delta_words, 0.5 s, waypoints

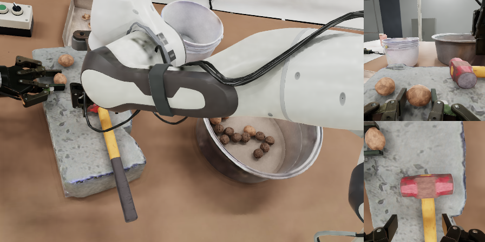R -17 694 434, -4 100 -3, 95 4 30, 71. L -133 734 533, 92 18 35, 35 1 -93, 40. Camera 847, 22 83 52, 97 -25 0

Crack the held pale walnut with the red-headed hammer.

R right 9 down 28 away 9 tipaway 2 ccw 1 tipright 2 close 1 L left 1 down 9 away 5 tipnear 1 close 40
